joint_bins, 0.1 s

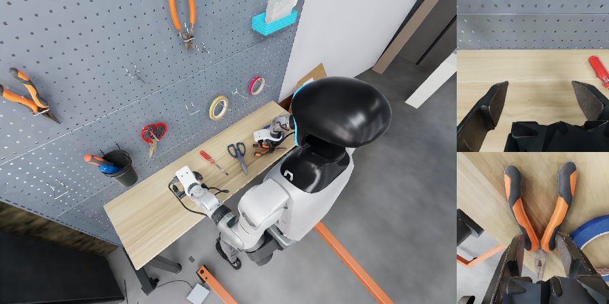R joints -46 -45 64 30 26 42 36, 249 -212 18, 3 11 -99, 82 -58 -4, 39. L joints -8 10 8 0 -5 29 -6, 325 204 85, 85 2 -53, 2 -100 0, 82. Camera -74 287 835, 44 -34 -83, -61 -79 0

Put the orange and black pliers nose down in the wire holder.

128 128 128 128 128 127 129 0 128 128 128 128 128 128 128 255
